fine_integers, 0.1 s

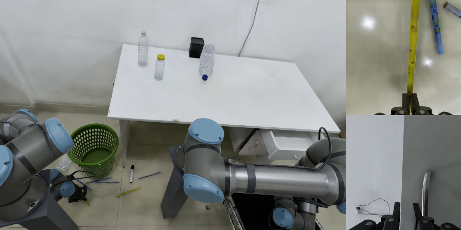R -121 -888 669, 78 -48 39, 39 -9 -91, 18. L 197 215 43, -20 -40 -89, 41 -86 29, 6. Camera -332 0 1478, 58 -29 -76, -28 -95 15
-12087,-88796,66868,-5889,12339,-17292,1807,19655,21532,4251,26967,5330,-4023,588

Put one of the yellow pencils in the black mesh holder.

-12098,-88780,66850,-5892,12354,-17282,1779,20471,21993,4632,26877,5275,-3929,14
